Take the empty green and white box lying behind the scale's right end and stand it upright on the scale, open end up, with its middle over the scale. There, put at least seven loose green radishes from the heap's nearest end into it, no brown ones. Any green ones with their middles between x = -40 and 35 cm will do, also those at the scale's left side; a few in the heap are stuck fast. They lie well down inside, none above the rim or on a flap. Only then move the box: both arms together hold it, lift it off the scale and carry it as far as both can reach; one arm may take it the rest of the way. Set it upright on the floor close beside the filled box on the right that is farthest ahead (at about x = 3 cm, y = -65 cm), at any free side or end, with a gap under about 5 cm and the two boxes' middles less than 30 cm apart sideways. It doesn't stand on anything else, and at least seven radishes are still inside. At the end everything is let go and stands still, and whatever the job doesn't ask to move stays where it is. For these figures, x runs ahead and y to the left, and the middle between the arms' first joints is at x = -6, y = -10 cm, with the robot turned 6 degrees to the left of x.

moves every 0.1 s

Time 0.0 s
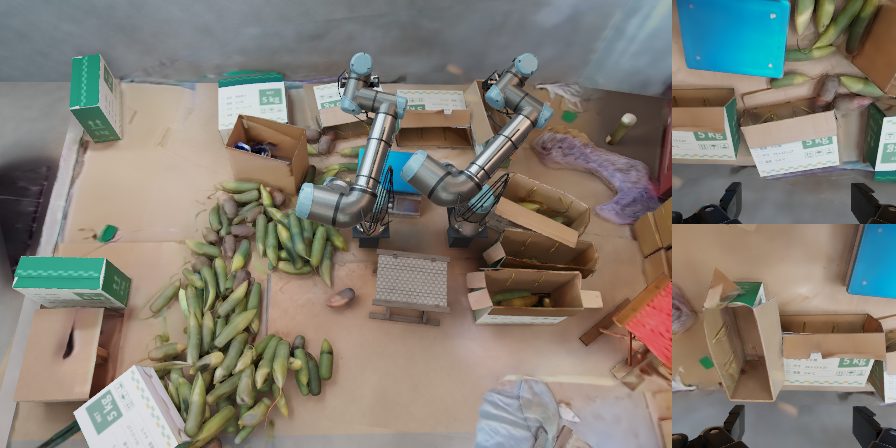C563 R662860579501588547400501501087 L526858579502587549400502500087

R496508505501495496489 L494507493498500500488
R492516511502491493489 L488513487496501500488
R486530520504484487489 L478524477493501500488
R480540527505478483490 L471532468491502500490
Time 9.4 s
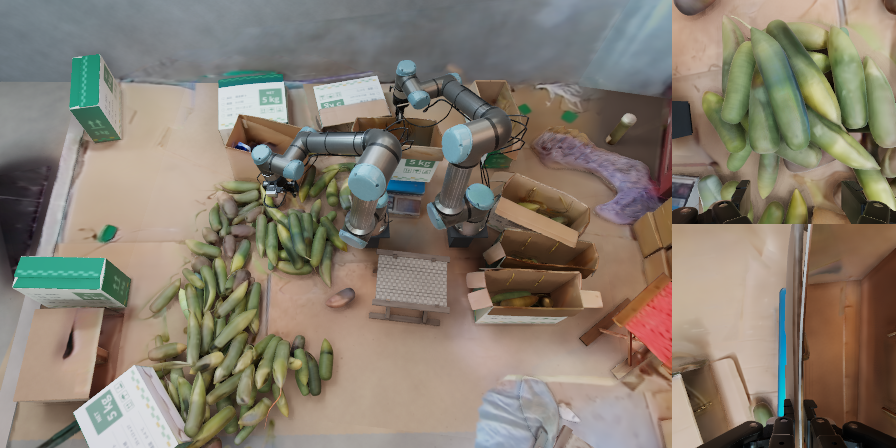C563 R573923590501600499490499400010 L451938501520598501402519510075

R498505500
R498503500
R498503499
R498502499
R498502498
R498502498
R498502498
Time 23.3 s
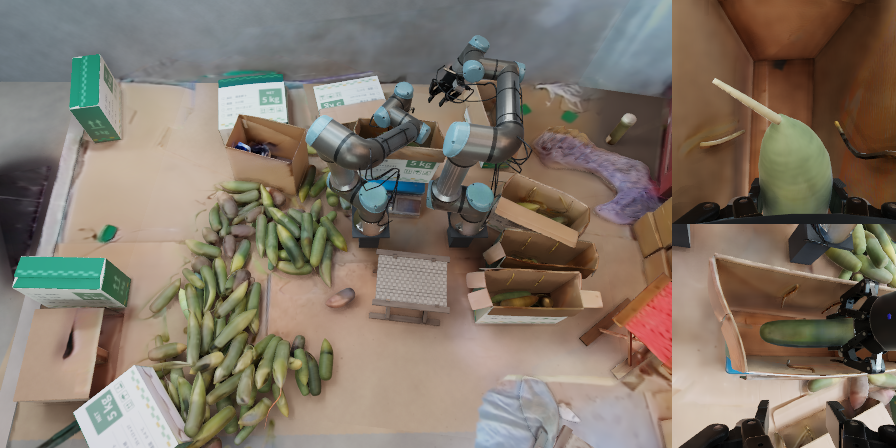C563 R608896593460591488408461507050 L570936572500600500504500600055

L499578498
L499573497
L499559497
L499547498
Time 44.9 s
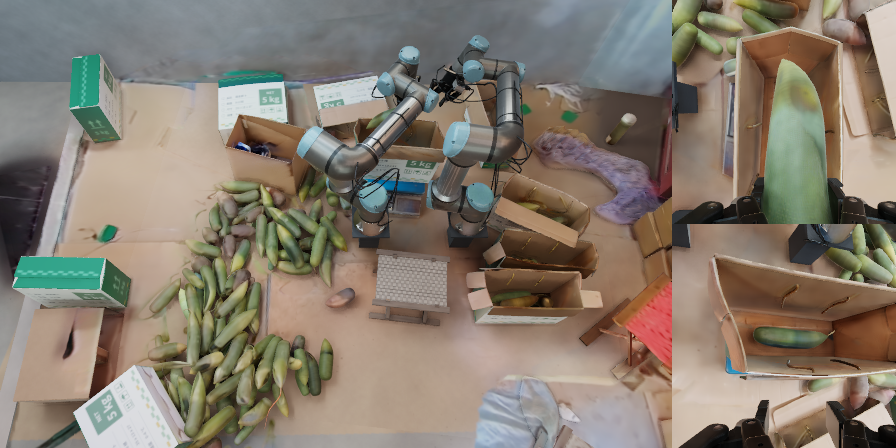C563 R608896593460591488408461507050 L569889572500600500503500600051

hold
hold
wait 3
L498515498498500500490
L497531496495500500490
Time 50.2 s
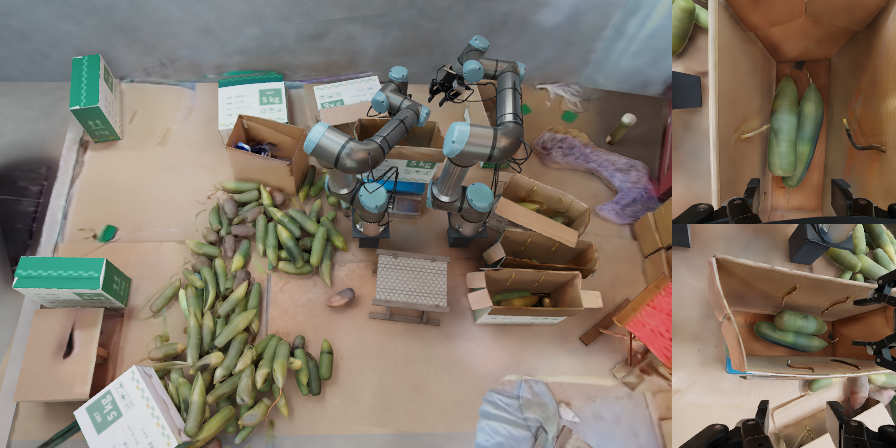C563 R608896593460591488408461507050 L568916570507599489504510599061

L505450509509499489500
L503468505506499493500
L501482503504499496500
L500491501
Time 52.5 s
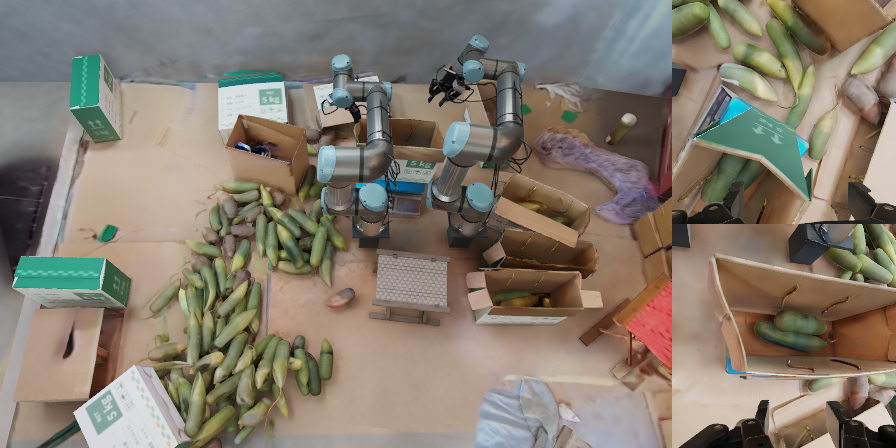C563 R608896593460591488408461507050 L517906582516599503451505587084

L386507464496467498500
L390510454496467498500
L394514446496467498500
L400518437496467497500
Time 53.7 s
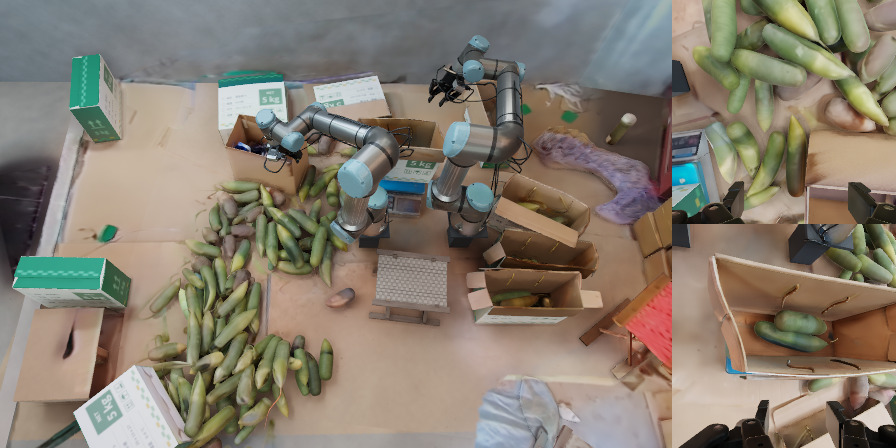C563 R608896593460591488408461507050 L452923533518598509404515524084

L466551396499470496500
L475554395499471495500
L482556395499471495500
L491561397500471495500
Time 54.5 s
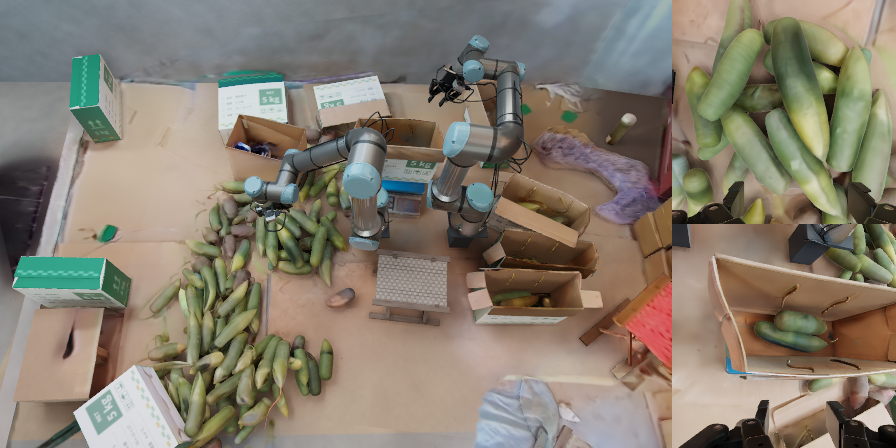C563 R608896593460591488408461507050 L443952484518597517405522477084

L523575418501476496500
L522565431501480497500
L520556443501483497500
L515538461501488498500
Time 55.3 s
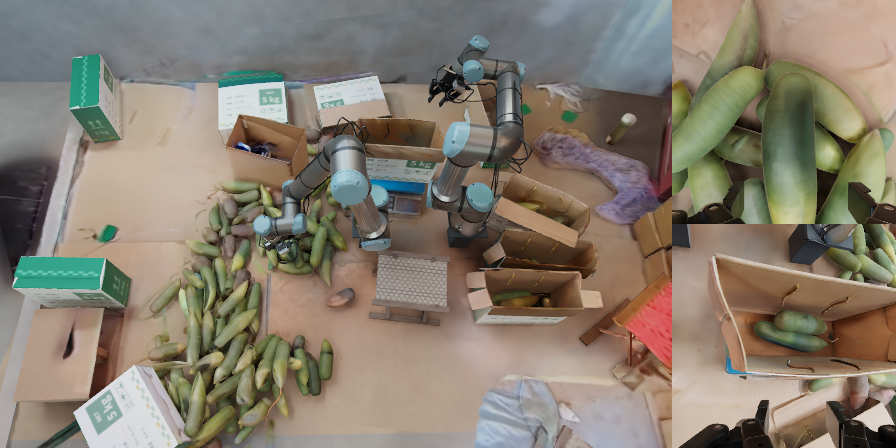C563 R608896593460591488408461507050 L449972462517596521414525456084

L502502499
L502502500
hold
hold
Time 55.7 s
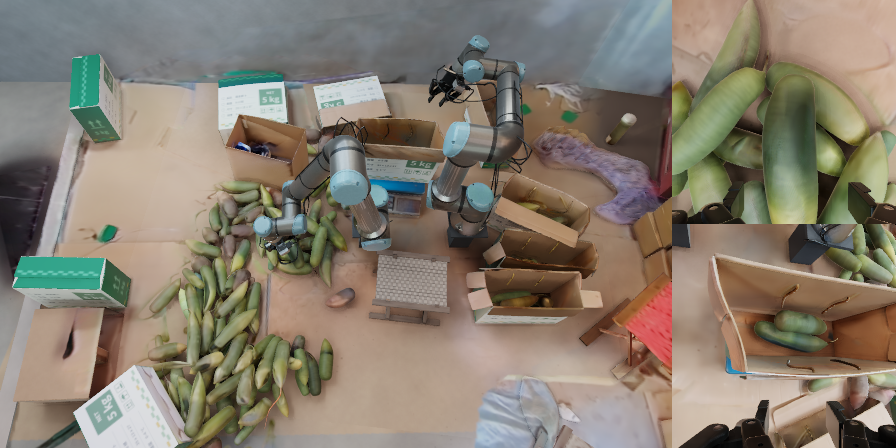C563 R608896593460591488408461507050 L450973462518596521414526456084

hold
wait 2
L502512505500498500500
L504526509500496500500
L507538513499496500500
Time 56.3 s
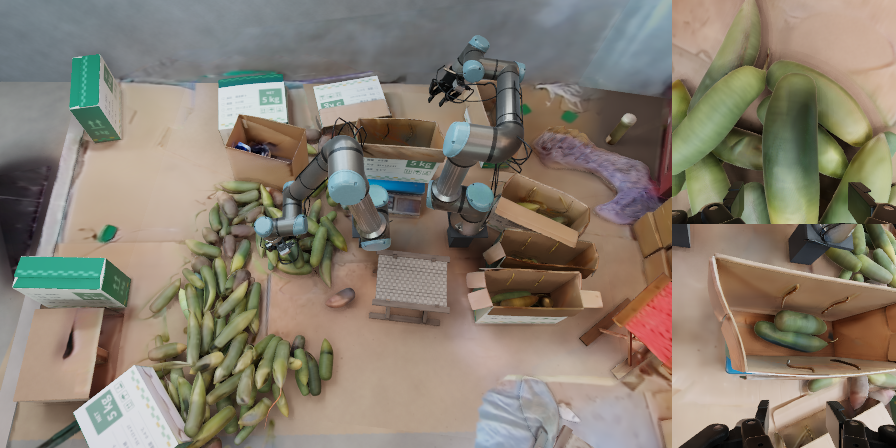C563 R608896593460591488408461507050 L450975463517596521414526455084

L508547515499496500500
L508545514499497500500
L507541511
L506534509
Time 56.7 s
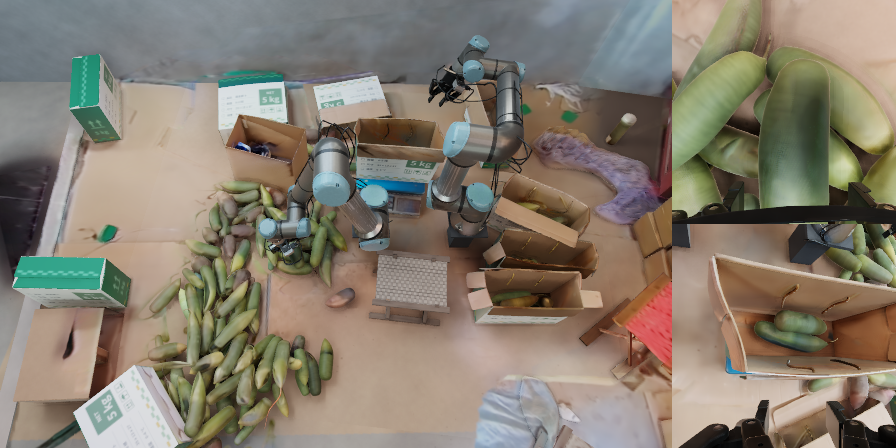C563 R608896593460591488408461507050 L452986466517596521416525452084

L505528507
L504520505
L503513503
L502507502501500500460
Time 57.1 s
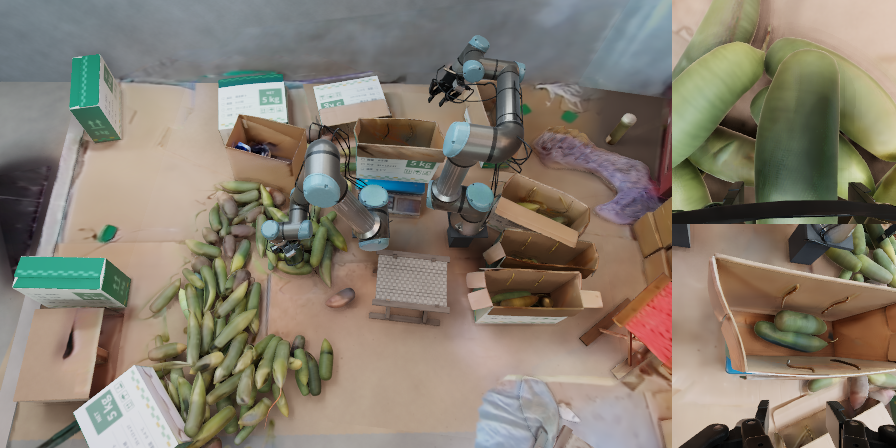C563 R608896593460591488408461507050 L453991467517596521416525452084

L501503501501500500460
L500501501501500500460
hold
L500500500500500500460
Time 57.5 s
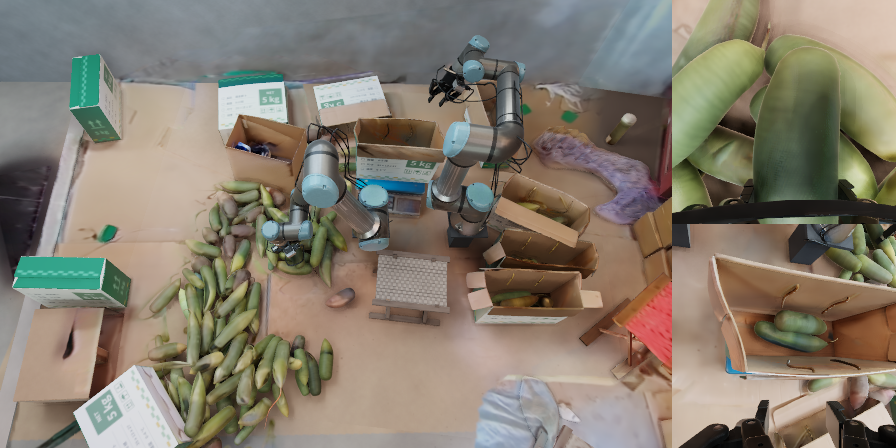C563 R608896593460591488408461507050 L453992467517596522416525452065

L500500500500500500460
L500500500500500500460
L500500500500500500460
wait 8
L498484498
L497467496
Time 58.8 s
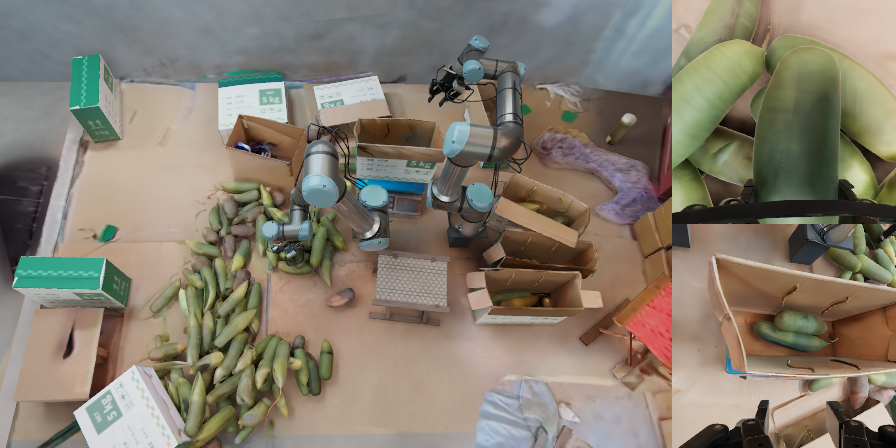C563 R608896593460591488408461507050 L453991467517596522416526452065

L493439497
L489416499499502501490
L484403518498508501490
L480397536498514502490
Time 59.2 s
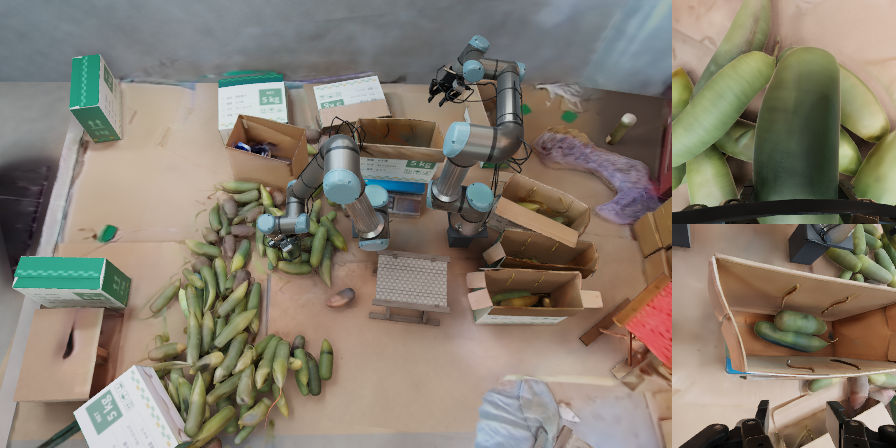C563 R608896593460591488408461507050 L451974468518596521415526454065

L476402560497521503490
L474408578497526504490
L479415592497529504490
L484420601497531505490
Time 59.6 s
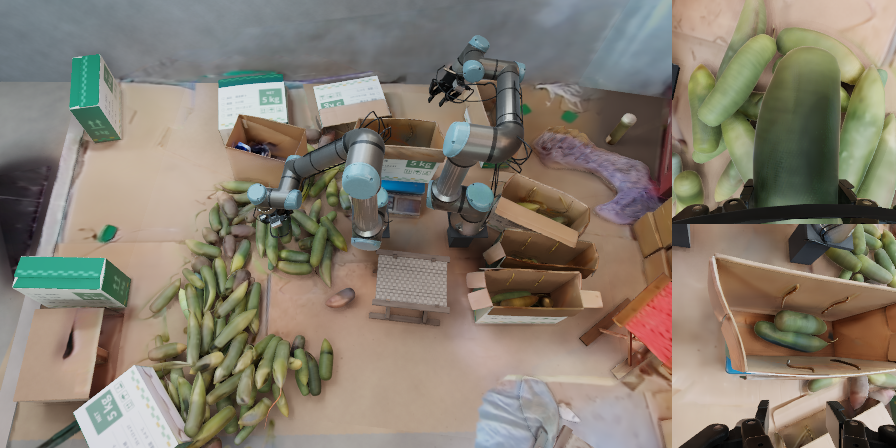C563 R608896593460591488408461507050 L445952485519597515407523471065

L495424607497532505490
L503427611497533505490
L514431612498534505490
L523434613498534506490
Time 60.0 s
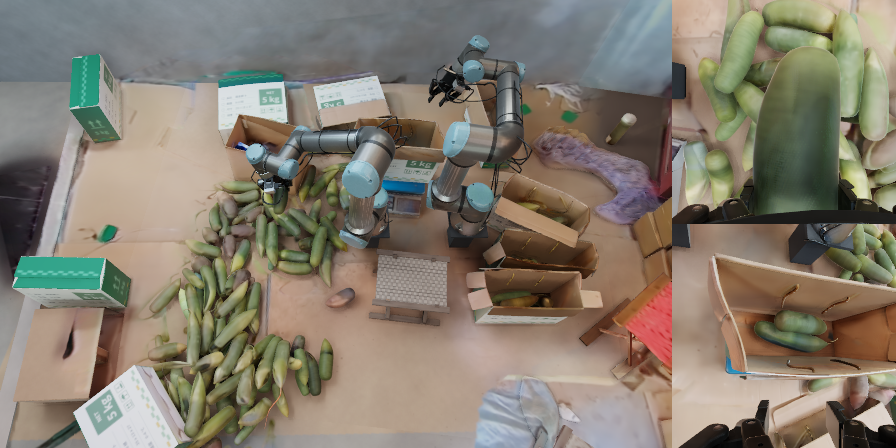C563 R608896593460591488408461507050 L445935511519598508402519497065

L534438611499534506490
L542440610499534506490
L553444607499535506490
L561447604500535506490
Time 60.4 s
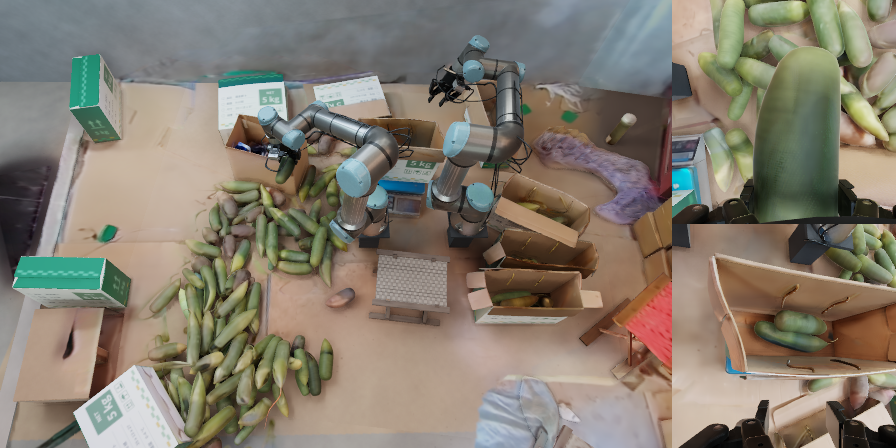C563 R608896593460591488408461507050 L455921538515599502404515525065

L572452599500536506490
L580456595501536506490
L590461588501536507490
L597466582502537507490
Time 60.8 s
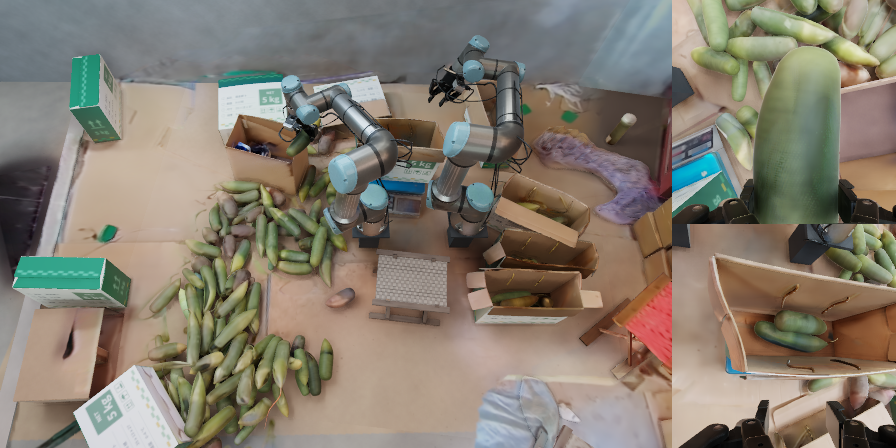C563 R608896593460591488408461507050 L474911561511599498416510553065

L605472572502537506490
L612478564503538506490
L618483553503538505490
L623487544503538505490
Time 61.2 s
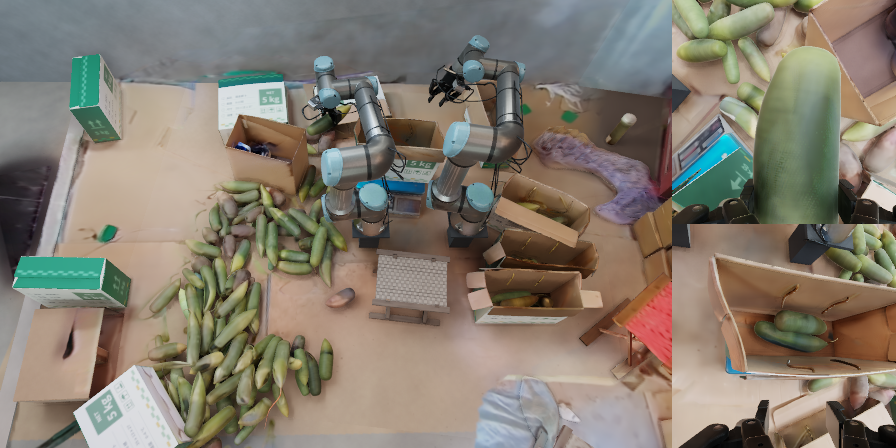C563 R608896593460591488408461507050 L500905577505600497436505577065

L627491530503538504490
L629495519503538504490
L630496503503539503490
L629498491503539502490
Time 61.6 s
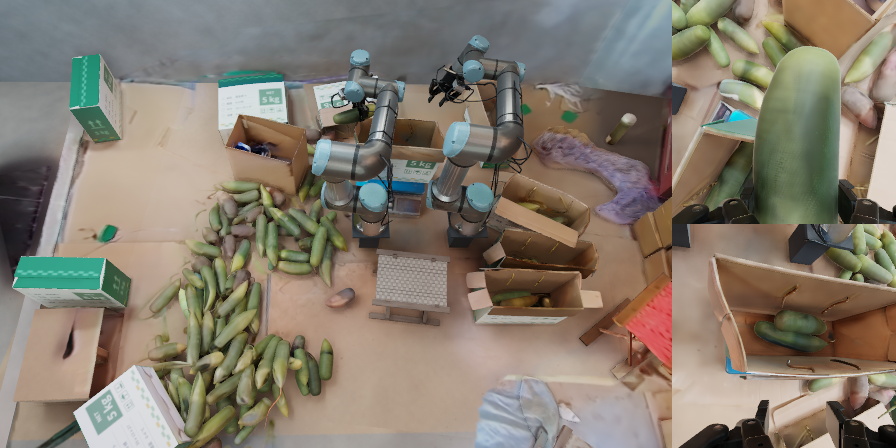C563 R608896593460591488408461507050 L531904583501600498464502593065

L621498478502537501490
L613498469502535501490
L594499468501529501490
L577499470501524500490
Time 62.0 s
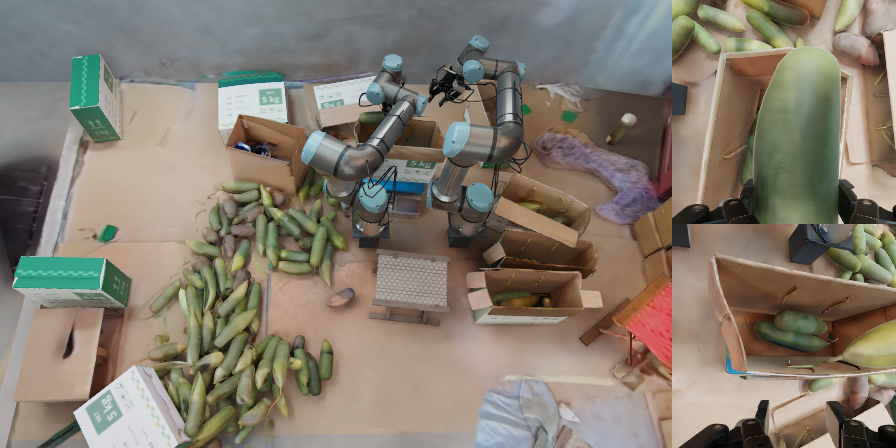C563 R608896593460591488408461507050 L559904576500600499492501600065

L552499478501516500490
L532499486501510500490
L517499492501506500490
L508499496
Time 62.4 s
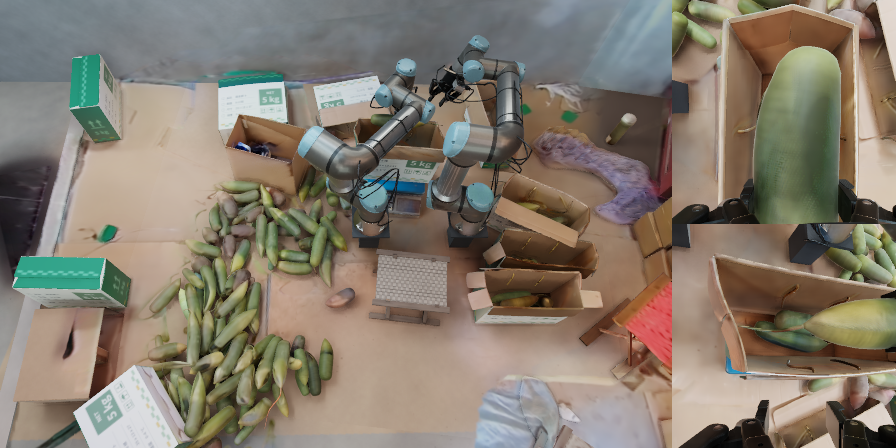C563 R608896593460591488408461507050 L569904572500600500503500600065

L503499498
hold
hold
hold
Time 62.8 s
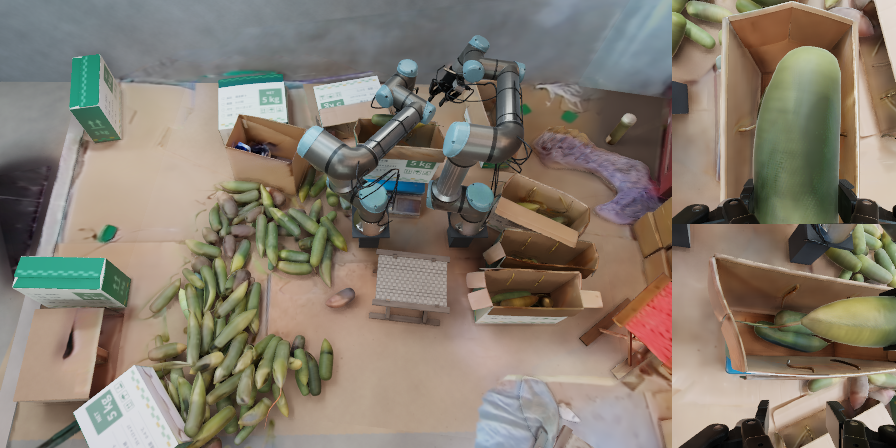C563 R608896593460591488408461507050 L569904572500600500504500600065

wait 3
L500516500
L500533499
L500554499
L499570498
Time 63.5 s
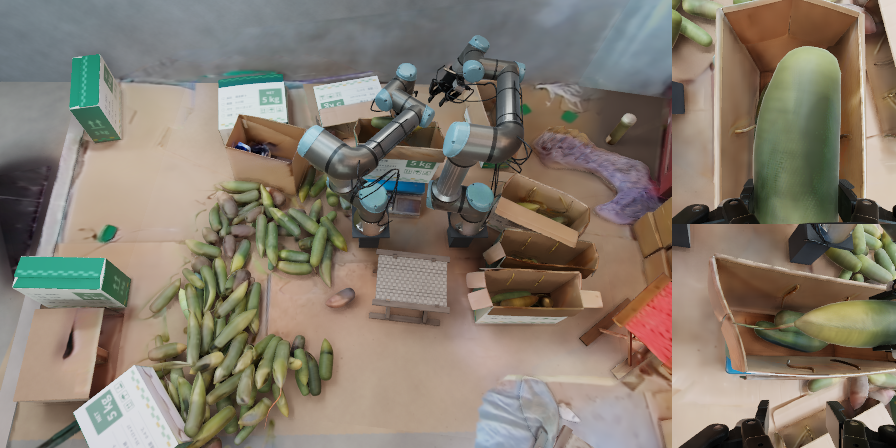C563 R608896593460591488408461507050 L569910572500600501504499600065

L499583499
L500591500
L500591500
L499588499
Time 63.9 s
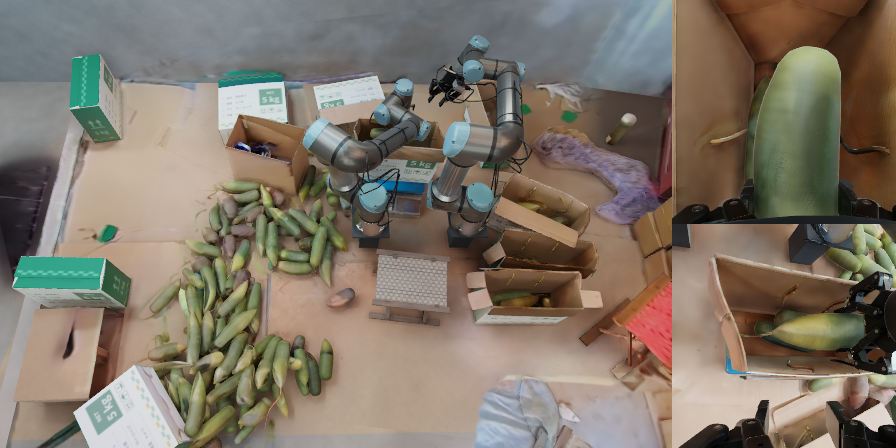C563 R608896593460591488408461507050 L569931572500600501504499600065

L499581498
L499575497
L499561497
L499549497
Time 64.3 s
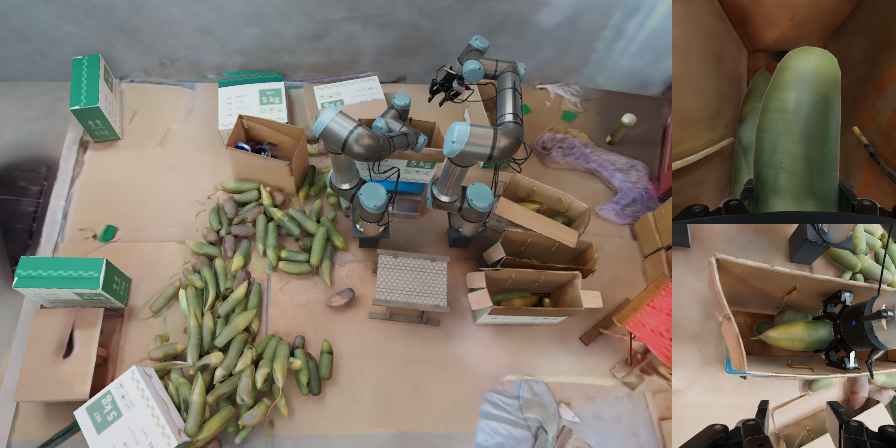C563 R608896593460591488408461507050 L569949571500600501504499600065

L500538498
L500531498
L500521499
L500514499
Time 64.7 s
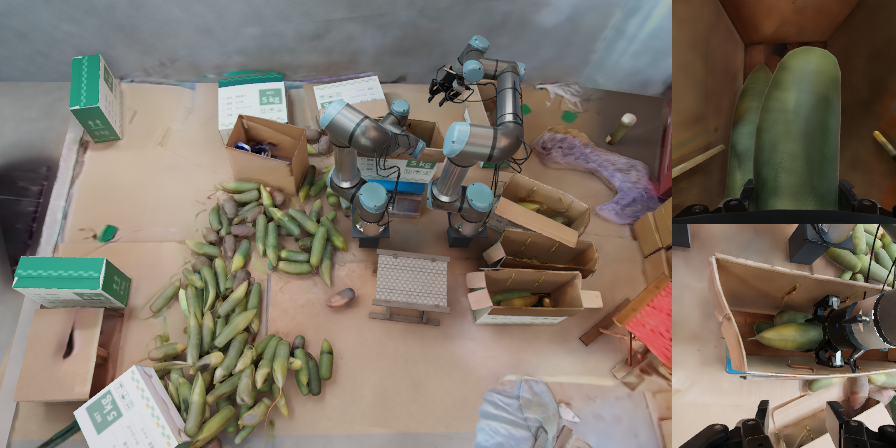C563 R608896593460591488408461507050 L569956571500600501504499600065

L500508499
L500504499
L500503500
hold
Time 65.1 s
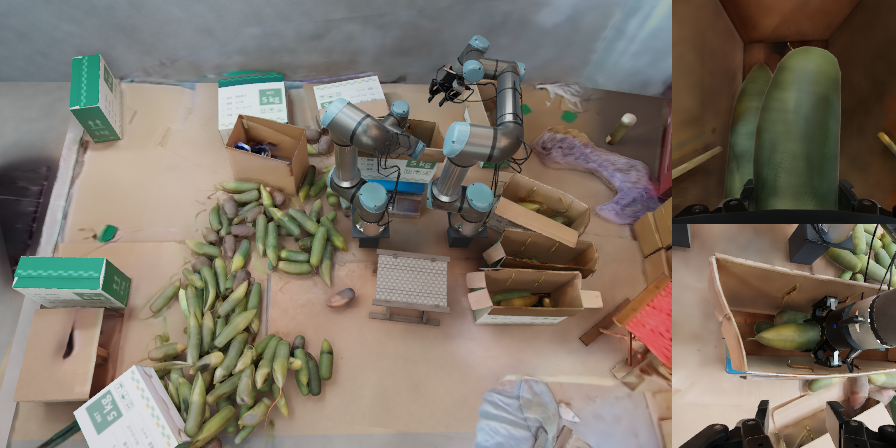C563 R608896593460591488408461507050 L569958571500600501504499600065

hold
hold
hold
L500499500500499500514
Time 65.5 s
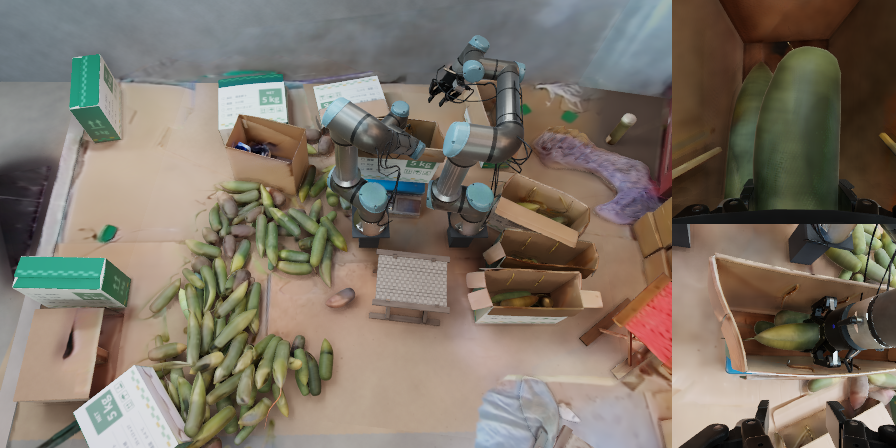C563 R608896593460591488408461507050 L569958571500600500504500600065

L500499500500499500506
L500499500500499500506
L500499500500500500506
L500499500500500500506
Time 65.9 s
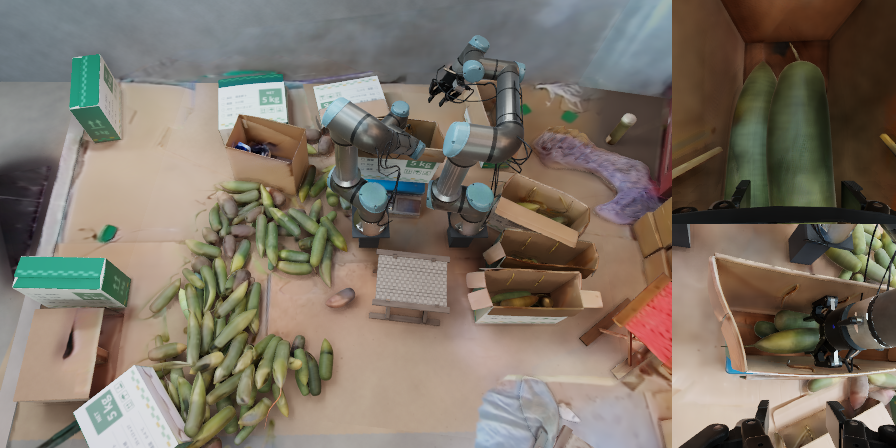C563 R608896593460591488408461507050 L569958571500600500503500600073

hold
hold
hold
hold
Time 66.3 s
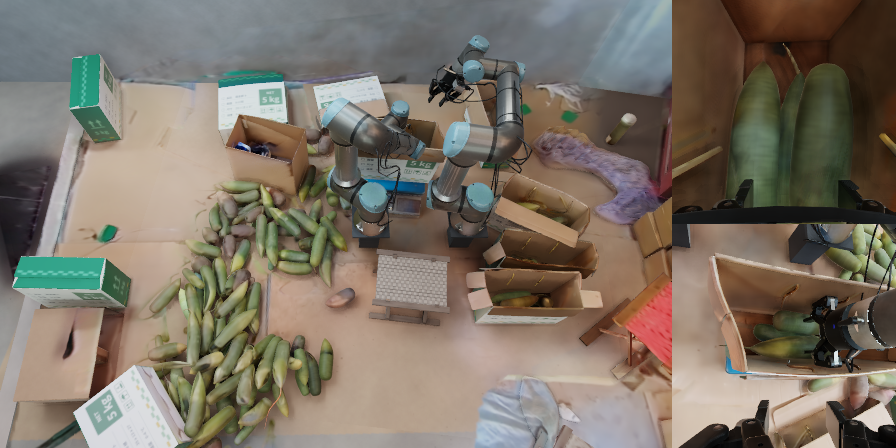C563 R608896593460591488408461507050 L569958571500600500503500600071

hold
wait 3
L500484500
L500467500
L500443500
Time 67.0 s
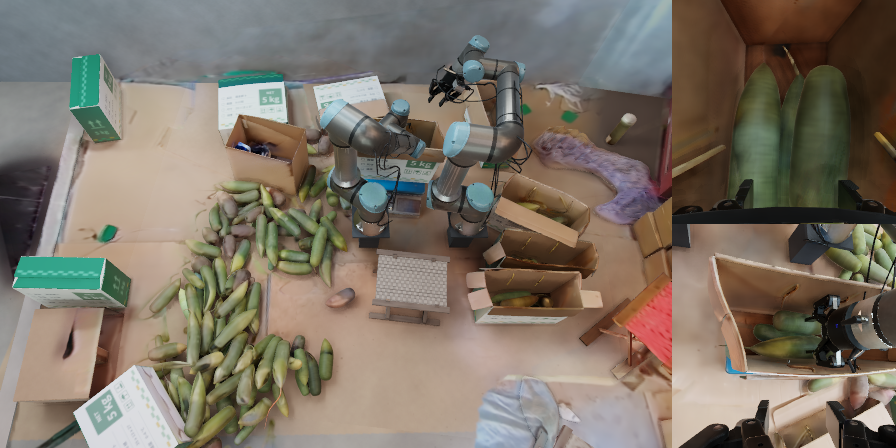C563 R608896593460591488408461507050 L569955571500600500503500600071

L500424500
L500410500
L500401500500500499500
L500397500500500494500
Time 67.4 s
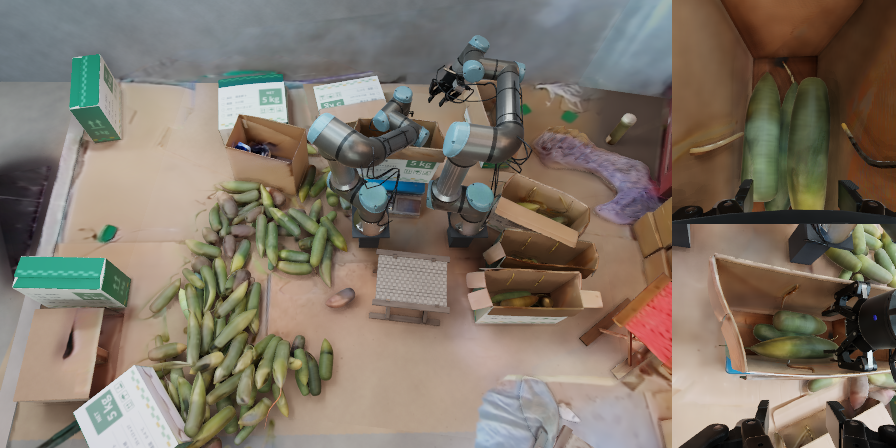C563 R608896593460591488408461507050 L569935571500600500503500600071

L500396500500500488500
L500408500499500486500
L500420500500500485500
L500444500500500489500
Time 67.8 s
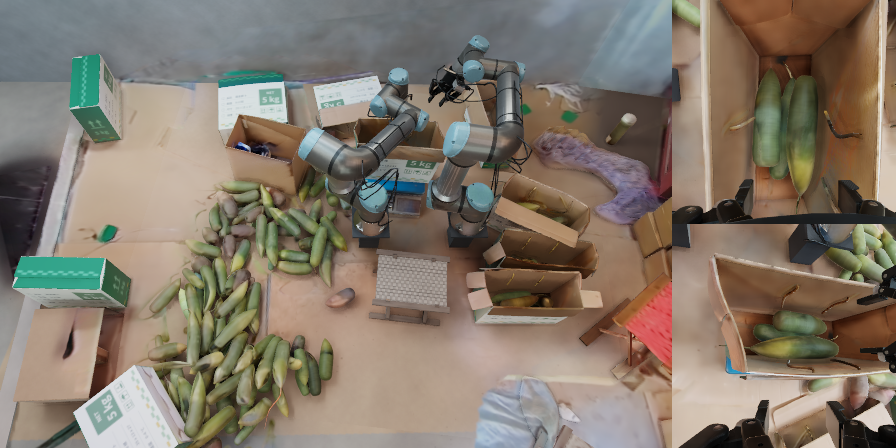C563 R608896593460591488408461507050 L570912571511599500503500600071

L500465501500500492500
L500481501500500496500
L500491501
L500496500
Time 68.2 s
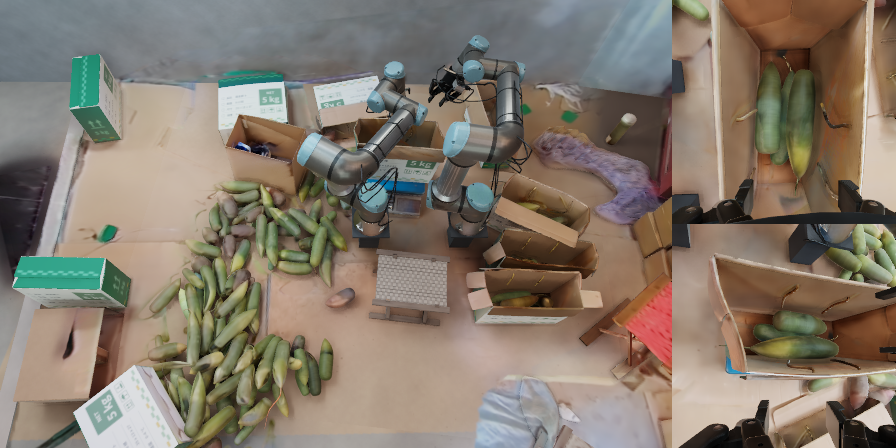C563 R608896593460591488408461507050 L570906571515599499504500600071

hold
hold
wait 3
L485501506500495500500
L470501512500490500500
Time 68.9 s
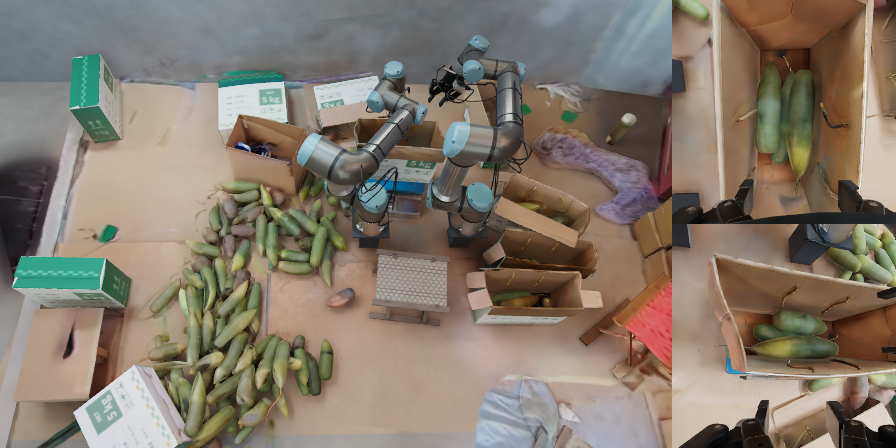C563 R608896593460591488408461507050 L569905572516599500502500600071

L444501520500482500500
L424500527500476500500
L406500527499472500500
L395500525499470500500
